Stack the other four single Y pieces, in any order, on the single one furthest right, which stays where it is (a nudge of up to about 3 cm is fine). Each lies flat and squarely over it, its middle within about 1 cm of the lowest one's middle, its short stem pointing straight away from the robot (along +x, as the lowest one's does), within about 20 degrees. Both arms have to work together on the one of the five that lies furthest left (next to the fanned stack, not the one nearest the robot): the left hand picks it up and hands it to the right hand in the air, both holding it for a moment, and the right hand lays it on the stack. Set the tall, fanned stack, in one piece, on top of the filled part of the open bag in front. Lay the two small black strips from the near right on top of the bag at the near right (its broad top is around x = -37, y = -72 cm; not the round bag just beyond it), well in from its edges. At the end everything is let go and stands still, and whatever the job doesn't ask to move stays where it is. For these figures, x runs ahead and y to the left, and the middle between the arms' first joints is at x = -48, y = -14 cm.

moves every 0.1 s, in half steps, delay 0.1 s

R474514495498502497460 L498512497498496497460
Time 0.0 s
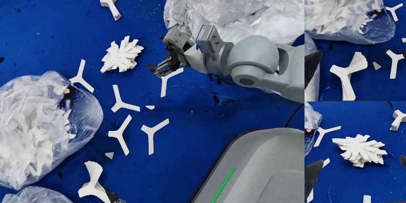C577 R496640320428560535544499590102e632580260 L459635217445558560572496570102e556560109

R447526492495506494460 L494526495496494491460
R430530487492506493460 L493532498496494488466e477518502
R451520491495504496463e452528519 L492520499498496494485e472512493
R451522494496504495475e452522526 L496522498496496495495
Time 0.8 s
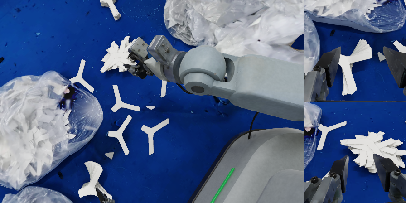C577 R476650316437569535550501587036e609592262 L457645216448568551565493576057e553566112

R445532493495506494500e440514540 L495528496497496492500
R432530489495504494500 L495534496494494489500
R453522490495502494500 L493524498495494494500
R453524490495502494500e445506526 L492522499498494494500e473512497
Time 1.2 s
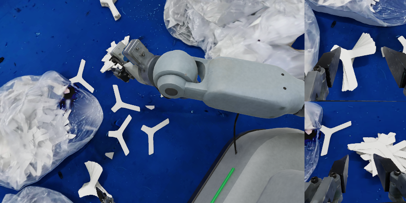C577 R465655315441573535553502585036e597595267 L456650215450572547561491578057e549569112

R445532493494506492500e431504531 L494534495496494491500e465512496
R433530490497504492500 L491538494494496492500
R451522491496504495500 L494526499496498495500
R454526492495504494500 L495528496497496492500
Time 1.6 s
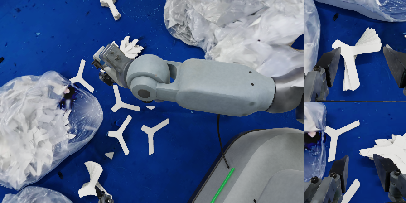C577 R454661313446577534556503583036e583596270 L454655214452576544558490581057e544572113

R448532494494506492500e427492532 L495534494496492491500e471514504
R433532490494506492500e414486539 L490538493494492492500e464516502
R454520499500502493500 L493526498496498495500
R458528494497502492500 L496524498497496492500
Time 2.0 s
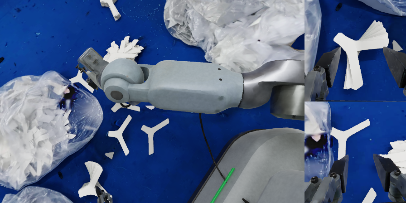C577 R444666311451580533559503581036e569594273 L453662213454580539554489584057e540575115

R452542493494506492500e424480519 L496528495496494491500
R444542492494506492500e415474523 L490528497496492491500e466514505
R461528501500502493500 L492522496495494494500e457506492
R480532500 L494518499
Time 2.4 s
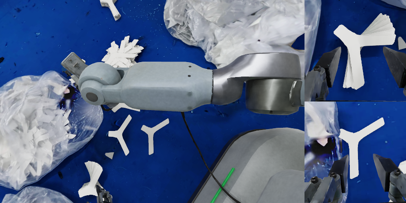C577 R434673310456584532562503578036e555591276 L452667212458584535549488586057e537577117

R492540499 L501520502499500498500
R496540498e479484528 L502520499
R496530498e481482534 L498514501e467498489
R497520510 L500512500500498497500e461496484
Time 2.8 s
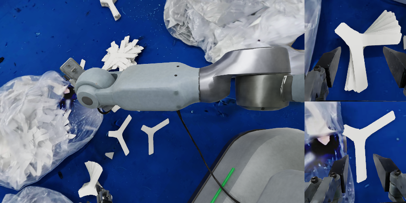C577 R432680309456584531563504578036e550588278 L452670212459584534548489587057e533578116

R499518506 L499510498
R497516500 L498510501
R495514496e483486520 L499510498
R494514499e481484524 L500508500e470496490
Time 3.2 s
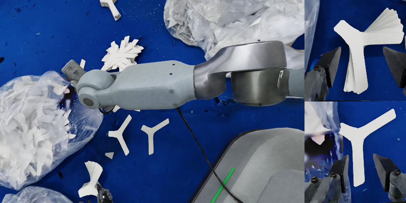C577 R431684309457585531562503578036e547587280 L452672212459585534548488587057e528577115

R497512510 L500508500e466494488
R501510504 L497506500
R499506498 L500504500
R496500498e493494508
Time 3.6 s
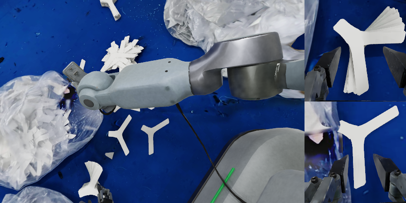C577 R431686310457584532562502578036e545585283 L452673212459585534548488587057e525577113

Re494494509
R499498506
R501498504
hold
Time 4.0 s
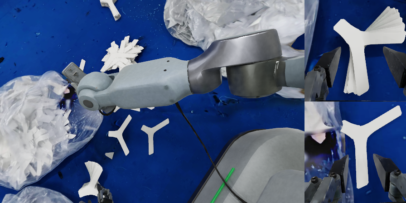C577 R431686309457584531562503578036e545584283 L452673212459585534548488587057e524577113

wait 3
R501502502 L500506500
L499512498
R500502500 L500514497
R500504500 L499514498e479498496
Re491490514 L500516500e475498496
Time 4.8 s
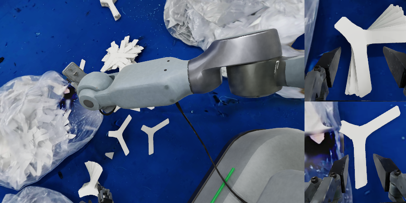C577 R431687310457584532562502578036e545584284 L452675212459585534547488587057e524577113

Re490488517 L499514498
R499500506 L502516499
R501504504 L500514500
R501504502 L500514500
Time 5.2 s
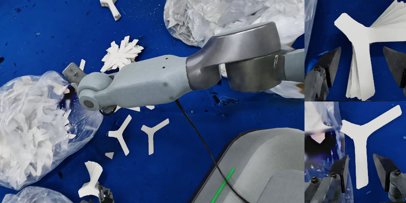C577 R431687309457584532562502578036e543583286 L451679211459585534548489587057e520577113

R499502498499502498500 L501514502
R498502497e492492509 L502516503e486502501
Re492490513 L502514503e484502502
R499504506 L500514500
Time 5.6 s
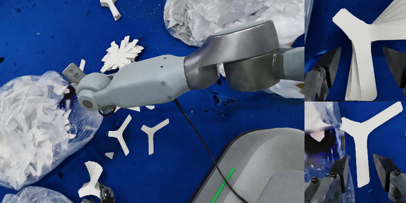C577 R431688308457585531563503578036e543582286 L451681212459585534548488587057e519577114

R502508506 L502516499
R501510502 L500516500
R496506495 L501516502
R498504497 L501514502
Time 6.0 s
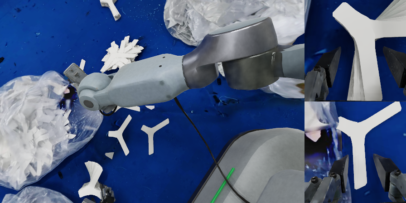C577 R431689309458585532563502578036e542582286 L451684211459585534548489587057e518578114

R496504498 L504514502
R497506500 L502508503
R499506498e492492509 L502502503
R499506498e493490510
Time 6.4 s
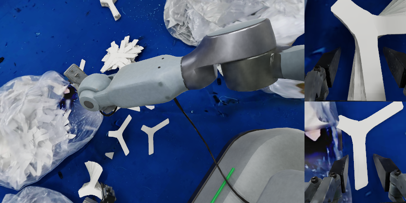C577 R431690309458585532563503577036e541581286 L451686211459585533548489587057e518579115

R500506503
R502506503
R500500500 L500500500
hold
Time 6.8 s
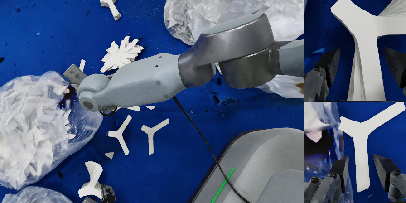C577 R430690309457585532563503578036e540580287 L451686212459585534548488587057e518579115

hold
hold
R500502500500500500492 L499500498500500500492
R500504500500500500492 L499500498500500500492
R500504500500500500484 L499500498500500500484
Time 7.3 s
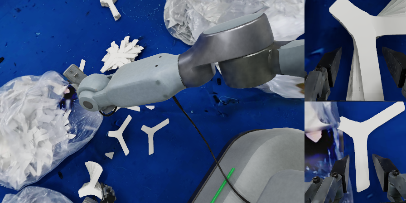C577 R430690309457585532563502578032e539580287 L451686212459585534548488587053e518579115

R503506500500500500484 L500500497500500500484
R503504500500500500484 L502500499500500500484
R503504500500500500487 L500500500500500500484
R504504502500500500492 L500500500498500501484
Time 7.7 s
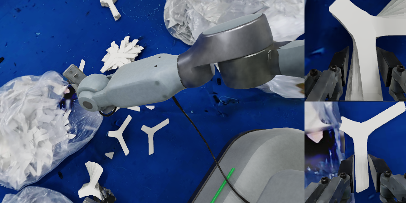C577 R430690309457585532563503578021e539580287 L451686211459585534548488587033e518578115

R503504500500500500492 L500500500498500501484
R503504500500500500492 L501500502500500500484
R504504502 L501500502500500500492
R503504500 L501500502500500500492
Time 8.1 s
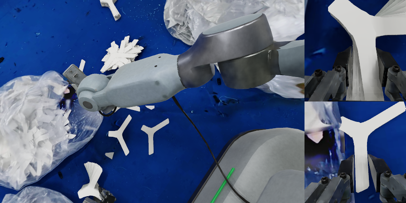C577 R430690309457585532563503578021e539580287 L451686211459585534548489587028e518578115

R503504500 L501500502500500500492
R503504500
R506474501500508500490 L501490502
R506444501500516500490 L501478502
R494424495500518503490 L500470503502498499490
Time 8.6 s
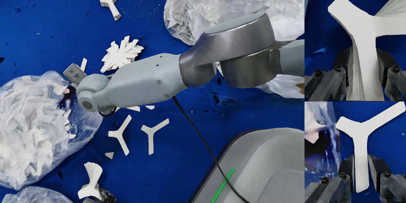C577 R432687310460585534566501575021e540580288 L452685211459585533548489587028e518578115

R487450490498510504490 L497478502
R507444492497516502490 L494458505
R531424502500530500490 L491432504501498502490
R540440493498528504490 L475430513504496505490
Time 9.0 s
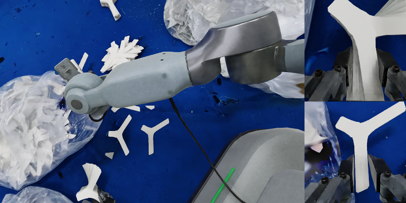C577 R435673311466585542578501562021e545582290 L451677211459585533546489588028e519577113

R553474488498520504490e542512516 L468448517504496502490
R575498497498520501490e549512519 L462458516
R539496496500510500490 L470470513e470496497
R539498489498510501490 L465482516502498503490e463500500
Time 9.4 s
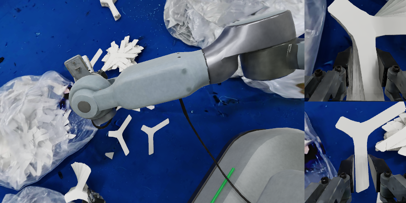C577 R445670310471584545585502552021e552584292 L446670213458585533545488589028e518576113

R556496495500516503490 L460492520
R575500497500520500490 L448490521502498503490
R542498496500512500490 L466494511
R538496494498510501490e524502509 L467496512e463502507
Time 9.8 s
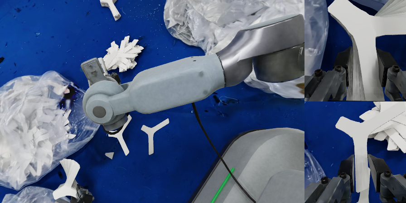C577 R457670309476585548591502542021e560586292 L438668216456583533544488589028e511578115

R557496500500516503490e538504511 L459500518502498499490e452504513
R573500498500518500490 L440494520
R544500492500510500490 L465496513
R540496497500512503490 L467498512501498502490
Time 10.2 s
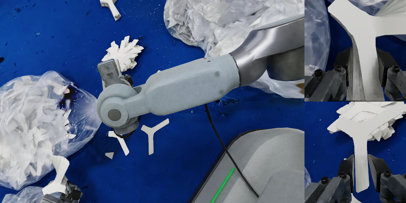C577 R468670309481585550594502533021e566587293 L430667219456583533543487589028e504579117

R558496501500518503490 L459502515e462502516
R573500498500520500490 L448498521e452502519
R542498496500510500490 L464496512
R542498496498510501490 L467498512501498502490
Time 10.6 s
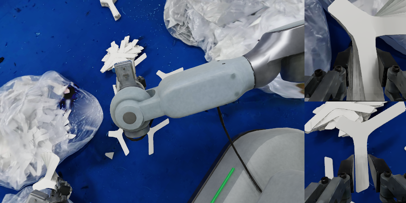C577 R479670309486584552597503522021e574588292 L422667222455583533542487590028e498580120

R560496500498518501490 L460502517
R573500498500520500490 L447498522e455500523
R540498497500512500490 L466496515e460492510
R543498498500512500490e535510477 L466496511500498503490
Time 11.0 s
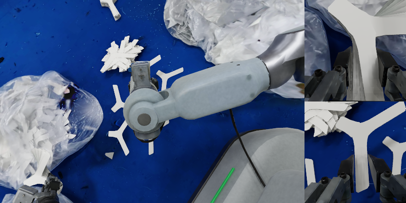C577 R491670308492585553599502512021e581589290 L415668225454583533541486590028e493581124

R558496501500518503490e561528425 L459500515
R576504491497520500490 L448498521503498500490
R550504490497514500490 L465498513e467494512
R541524492496512501490 L465500513501498502490e464492515
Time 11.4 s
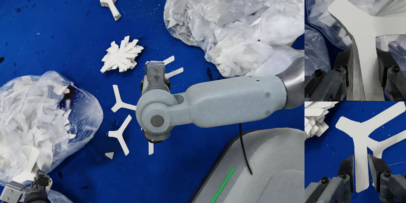C577 R503670308498584554600502501021e591593278 L406667228454582534540485591028e486581129

R543540501500514503490 L450500517
R548544501500512500490 L447496519501498502490
R530554503500506497490 L452500519
R508558504e493508470 L459506518500498500490
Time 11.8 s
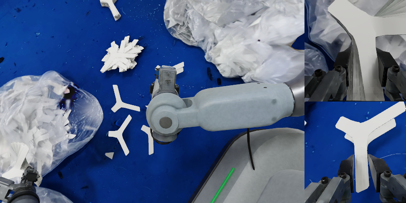C577 R509677308500585553600503494021e595594274 L398668230452581533539486591028e481580132

R503556500e489508471 L459504515e466494525
R507548500 L467502512e468490517
R507528502 L478500507501500502490
R501510502 L486510505
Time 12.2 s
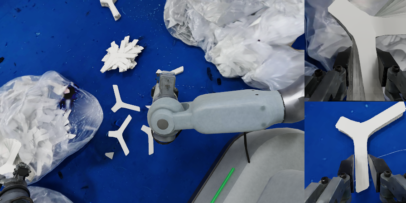C577 R510687308501585553600503494021e593595270 L391669233452581533538486591028e476580137

R497502502 L489518506
R495502504 L489518506
R497502502 L489514506
R497502502 L491512504e484494509
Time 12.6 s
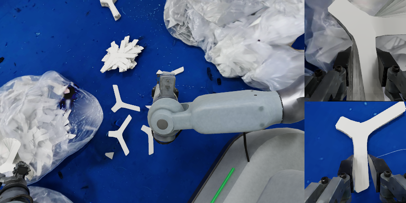C577 R510688308501585553600502494021e593595270 L389672233452581533538485591028e475580139

L492510506500498500490e483494508
R497502502 L491510504
R496502501 L490510503
Re497498512 L495506504
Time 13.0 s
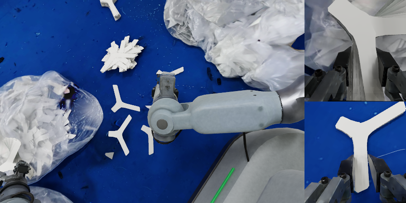C577 R510689308502585553600502494021e592595270 L387675234452581532537486592028e473579141

R497498502e500498513 L497500502
R499496506 L499498506
L499498506
L498498504
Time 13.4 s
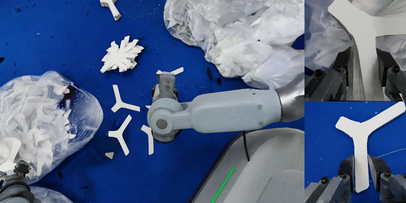C577 R510689308501585553600503493021e592595271 L387675234452581532537486592028e473580142

hold
L500498503
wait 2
L500502503
L500508503
L500510503
L500510500
L498508501
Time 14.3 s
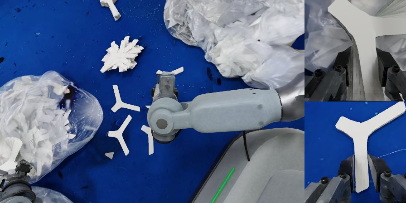C577 R510689308501585553600503493021e592595271 L387677234452581533537486592028e473580143

L498506501
L498506501
L498506501
L501506502
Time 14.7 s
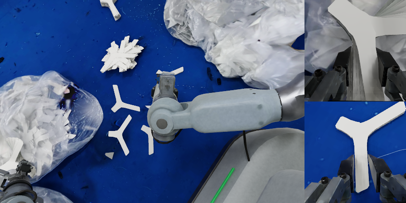C577 R510689308501585553600503493021e592595271 L387678234451581533537485592028e473580143

L500500500
hold
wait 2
R500500500500500500515 L500500500500500500519
R500500500500500500515 L500500500500500500519
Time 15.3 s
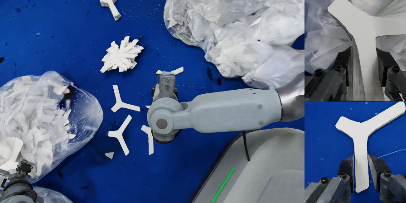C577 R510689308501585553600503493022e592595271 L386678234451581533537486592030e473580143

R500500500500500500511 L500500500500500500514
hold
hold
hold
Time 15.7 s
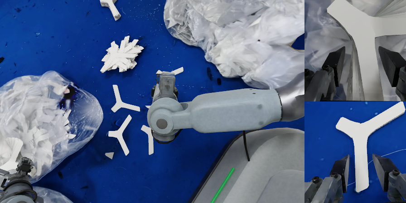C577 R510689308501585553600503493034e593594272 L386678234451581533537486592046e473580143

hold
R499488498501484502500
R497474500501468502500
R499476496500464500500 L507472500
R493480490498464501500 L515442496
R496488491498476501500 L510448500
